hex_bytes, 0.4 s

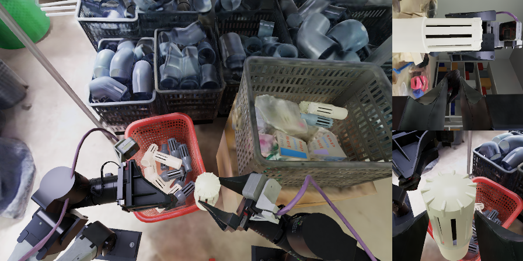R 41 442 82, -85 5 53, 53 4 85, 57. L -55 444 68, 99 1 15, 0 -100 2, 15. Camera 1082, 2 89 46, 100 -2 0

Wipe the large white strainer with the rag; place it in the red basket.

7EF7ED80E8098017DED16800800800800800800FFF
